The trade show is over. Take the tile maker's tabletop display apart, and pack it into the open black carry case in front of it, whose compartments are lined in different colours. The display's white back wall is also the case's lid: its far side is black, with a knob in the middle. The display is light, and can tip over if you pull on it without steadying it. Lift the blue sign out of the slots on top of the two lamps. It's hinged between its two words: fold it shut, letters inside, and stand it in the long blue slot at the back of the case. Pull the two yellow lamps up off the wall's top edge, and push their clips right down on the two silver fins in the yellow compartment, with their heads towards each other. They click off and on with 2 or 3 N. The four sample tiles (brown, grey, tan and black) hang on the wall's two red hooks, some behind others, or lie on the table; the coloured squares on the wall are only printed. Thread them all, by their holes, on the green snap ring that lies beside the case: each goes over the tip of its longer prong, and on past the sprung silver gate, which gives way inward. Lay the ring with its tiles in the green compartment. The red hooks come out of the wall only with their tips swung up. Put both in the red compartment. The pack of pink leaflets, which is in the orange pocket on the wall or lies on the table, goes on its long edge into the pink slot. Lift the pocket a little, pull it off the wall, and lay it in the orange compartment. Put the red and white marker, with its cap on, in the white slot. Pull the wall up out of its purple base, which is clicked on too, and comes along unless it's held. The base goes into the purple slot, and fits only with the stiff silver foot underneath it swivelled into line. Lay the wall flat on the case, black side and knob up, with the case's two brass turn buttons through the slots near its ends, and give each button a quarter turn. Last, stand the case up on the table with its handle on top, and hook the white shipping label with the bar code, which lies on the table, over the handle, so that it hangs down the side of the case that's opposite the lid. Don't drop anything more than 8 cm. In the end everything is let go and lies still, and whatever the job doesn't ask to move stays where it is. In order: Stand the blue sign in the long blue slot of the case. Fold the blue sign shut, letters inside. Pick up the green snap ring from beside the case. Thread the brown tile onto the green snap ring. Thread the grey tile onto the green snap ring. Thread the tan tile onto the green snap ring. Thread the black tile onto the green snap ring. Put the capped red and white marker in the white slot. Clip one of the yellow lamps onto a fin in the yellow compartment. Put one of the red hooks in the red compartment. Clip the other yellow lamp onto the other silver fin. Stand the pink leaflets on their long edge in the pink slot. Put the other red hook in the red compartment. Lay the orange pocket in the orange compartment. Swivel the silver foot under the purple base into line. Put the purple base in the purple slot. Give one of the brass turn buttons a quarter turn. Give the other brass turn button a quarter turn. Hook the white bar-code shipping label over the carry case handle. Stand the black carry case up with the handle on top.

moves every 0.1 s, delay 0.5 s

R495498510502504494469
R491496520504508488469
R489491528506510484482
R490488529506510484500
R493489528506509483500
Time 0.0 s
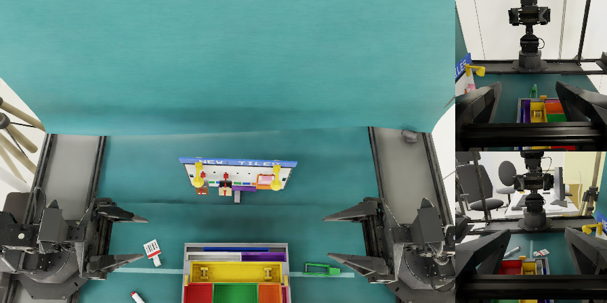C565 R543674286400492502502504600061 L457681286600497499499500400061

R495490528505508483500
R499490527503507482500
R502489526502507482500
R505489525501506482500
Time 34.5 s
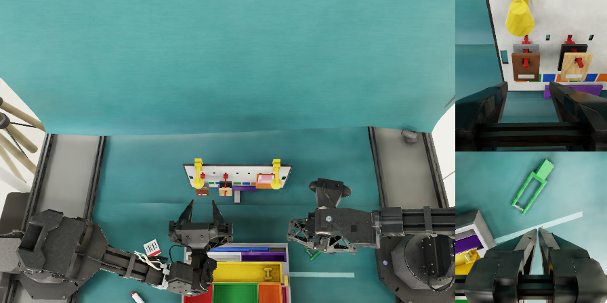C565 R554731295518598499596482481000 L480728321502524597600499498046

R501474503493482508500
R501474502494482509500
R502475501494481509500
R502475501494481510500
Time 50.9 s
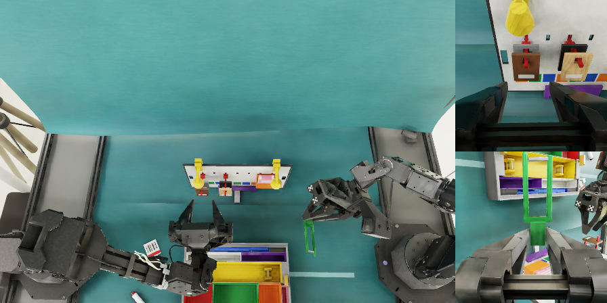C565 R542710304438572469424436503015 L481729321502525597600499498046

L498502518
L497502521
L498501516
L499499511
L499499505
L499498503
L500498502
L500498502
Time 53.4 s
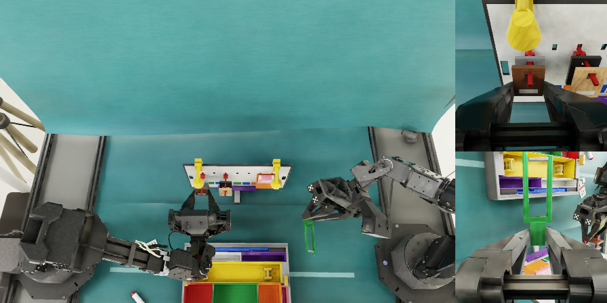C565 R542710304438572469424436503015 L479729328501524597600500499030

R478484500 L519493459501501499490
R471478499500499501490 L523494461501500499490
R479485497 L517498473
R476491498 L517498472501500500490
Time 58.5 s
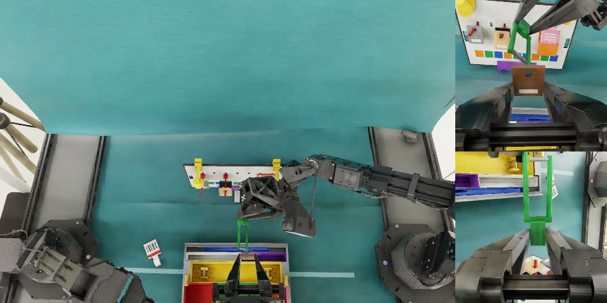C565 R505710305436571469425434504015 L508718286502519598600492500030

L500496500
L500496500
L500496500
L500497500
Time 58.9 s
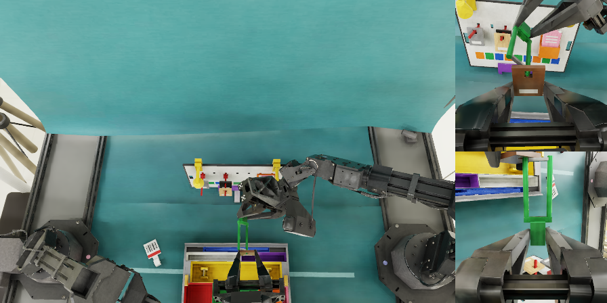C565 R505710305436571469425434504015 L508718288501519598600492501030

L500497500
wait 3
L500499507
L500499514
L500499520
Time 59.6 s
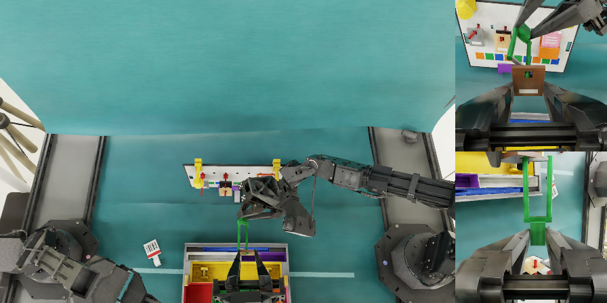C565 R505710305436570469425434504015 L508717288501519598600492501030

L500500524
L501500525
L501500522
L500500514
L500500507
L500499502500499499518
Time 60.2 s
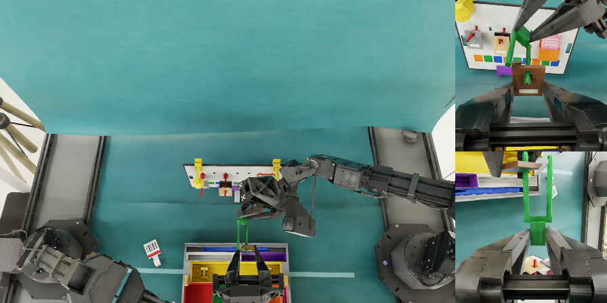C565 R504710305436570469425434504015 L508717292501519598600492500030

L500499501500500499518
L500499501500500499512
hold
L500503500
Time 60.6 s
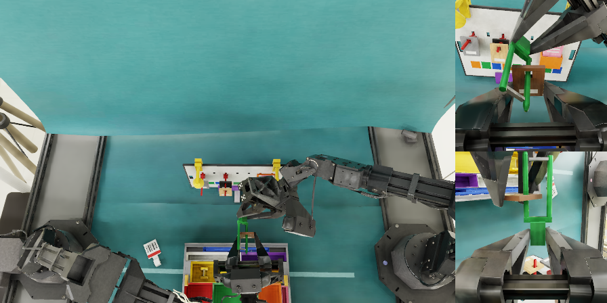C565 R504710305436570469425434504015 L508717298501519598600492501030

L500503500
L500502500
L500502485
L499502470
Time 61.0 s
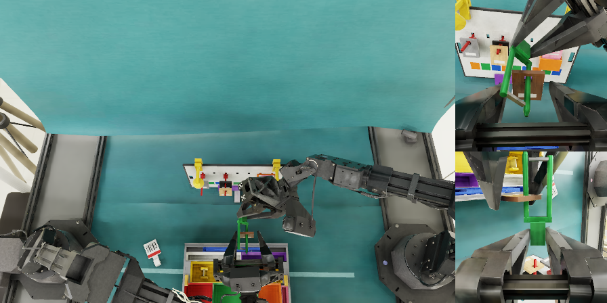C565 R505710305436571470425434504015 L508716298501519598600491501045

L500503471
L499505463
L498506460
L498506470
R510495500 L489511492500501504500
R520489500 L480513513499501504500
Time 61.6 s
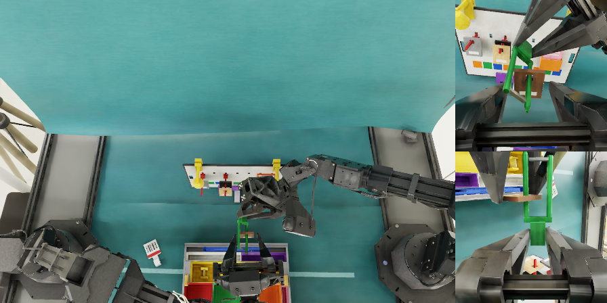C565 R505710305436571470425434504015 L508715293500519598599489502045

R527484501 L474513526498501504500
R529494504 L473508531497500502500
R529505504 L472509531498500503500
R529512504 L473510531498501503500
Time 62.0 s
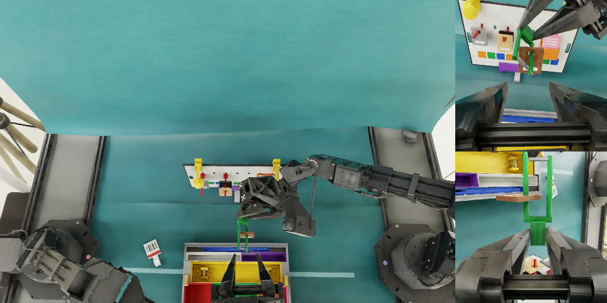C565 R505710304436571469425434504015 L506716284501519598600490501045

R520509503 L481507521
R510504504 L481508521
R503501504 L478509524498501502500
R501500503 L474510530498501503500
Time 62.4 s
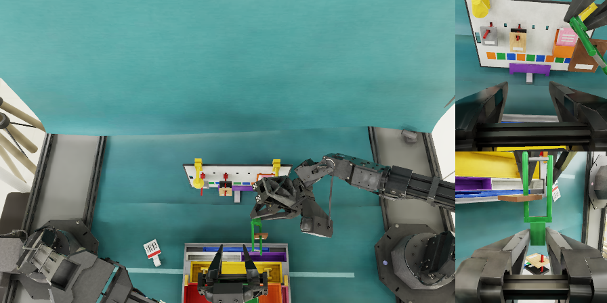C565 R515708304437571469425434502015 L497720294501521598600494500045

R501500503 L482507522
R501500503 L484508522
R501501503 L484509522499501502500
R500500503 L483509525
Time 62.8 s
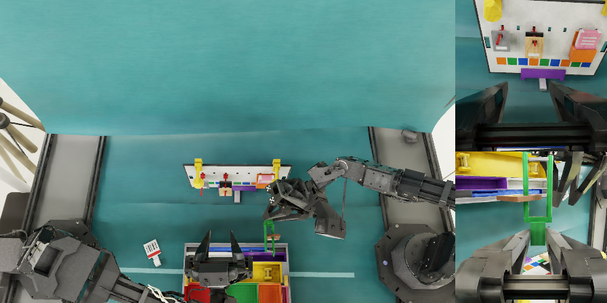C565 R519710304437571469425434503015 L490723302502523597600495499045

L485508523
L490506513500500502500
L495505510
L498506510
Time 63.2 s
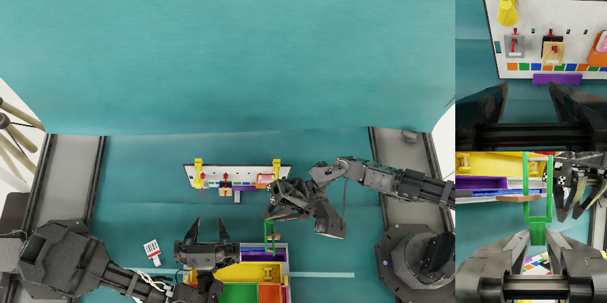C565 R519710304436570469425434503015 L484725310503524597600497498045

L498506512
L498506512
L498506510
L498506508
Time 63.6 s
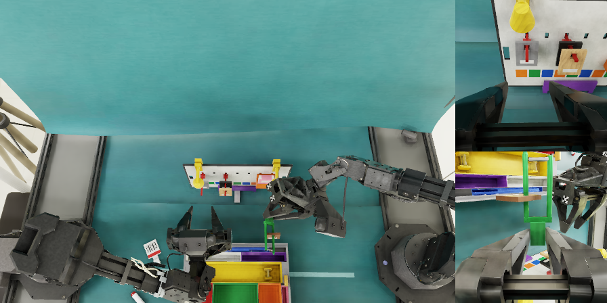C565 R519710305436570469425434504015 L480727316503525597600498497045

L498506508
L498506508
L498505505
L499504503
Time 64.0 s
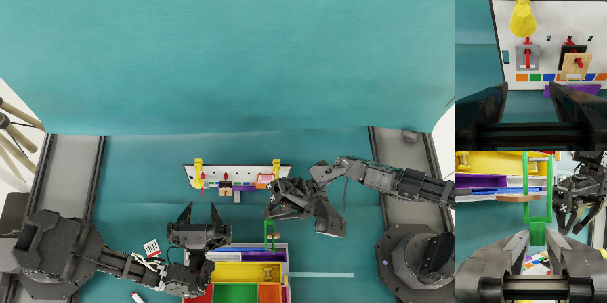C565 R519710305436570469425434504015 L480728320503525597600498497045

L499504501
L498504500
L498504500
L498504500
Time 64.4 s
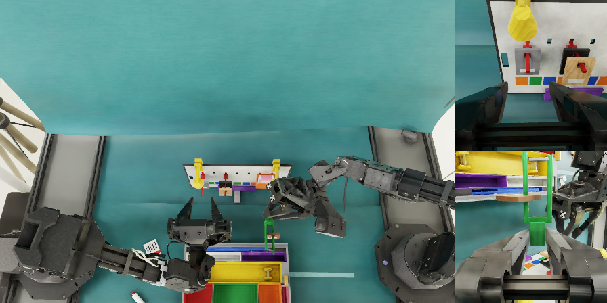C565 R519710305436570469425434504015 L480728323503525597600498497045

L499504500
L499504500
L499504500
L499503500
L499502500
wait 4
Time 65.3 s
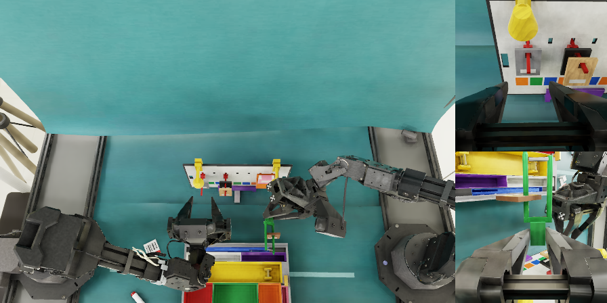C565 R519710305436570469425434504015 L480729323503525597600498497045

hold
L501500509
L501501518
L501502525
L501501526
L502500518
L502500512
L502500505
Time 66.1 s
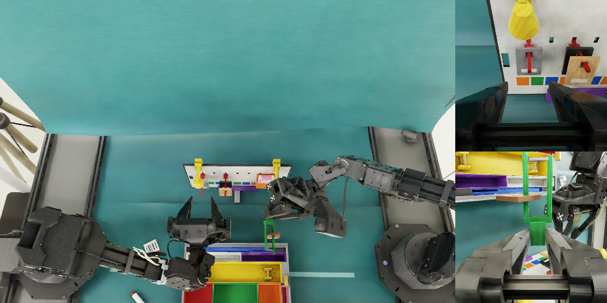C565 R519710305436570469425434504015 L480729325503525597600499498045

L502499502
L502499501
L502498501
L502498501500501500476
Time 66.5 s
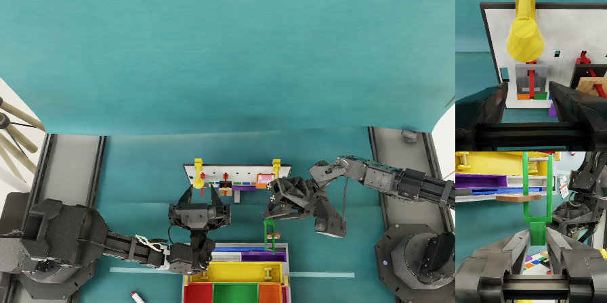C565 R519710305436570469425434504015 L479730333502525597600499499045

L502499500500501500476
L501499500500500500486
L501499500500500500492
L501499500500500500492
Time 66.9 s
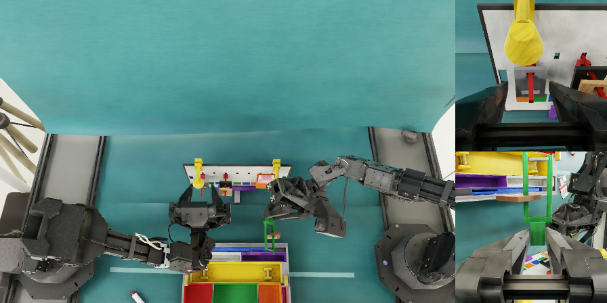C565 R519710305436570469425434504015 L479730333502525597600499498045

L501499500500500500492
hold
hold
hold
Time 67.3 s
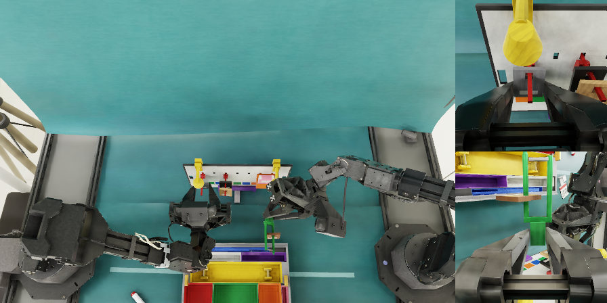C565 R519710305436570469425434504015 L480730333502525597600499498030

hold
L501498495
L500497490
L499497483
L500497478
L501496475
L501496475
L500496474
L500497473
L506495467
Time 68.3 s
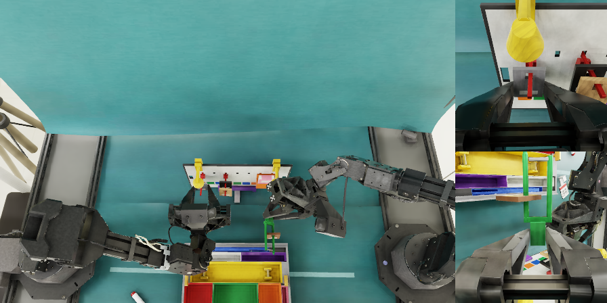C565 R519710305436570469425434504015 L479729330501525597600500499030

L511494461500501499490
L511496467
L514495467501501499490
L518494467
